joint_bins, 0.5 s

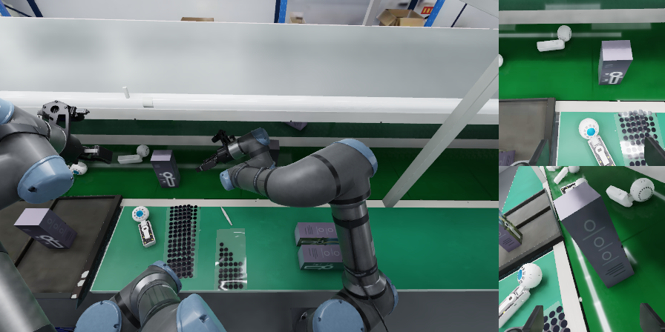R joints -59 -126 -96 -11 138 -14, 590 130 159, -4 85 -53, 87 -23 -43, 88. L joints -44 -53 -109 -85 71 41, 372 372 426, 49 3 -87, 3 -100 -2, 87. Camera -96 -56 932, 67 -3 -75, -1 -100 2

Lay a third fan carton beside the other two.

134 103 153 150 131 94 255 128 128 128 128 128 128 254
